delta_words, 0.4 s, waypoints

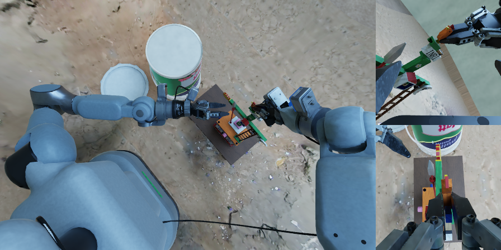R 229 647 153, -32 88 36, 75 0 66, 10. L 137 654 149, 100 -7 -2, -7 -87 -49, 101. Camera 1205, 0 99 14, 100 0 0

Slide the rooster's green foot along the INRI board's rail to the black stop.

R left 7 away 7 tipaway 0 close 10 L right 0 open 1
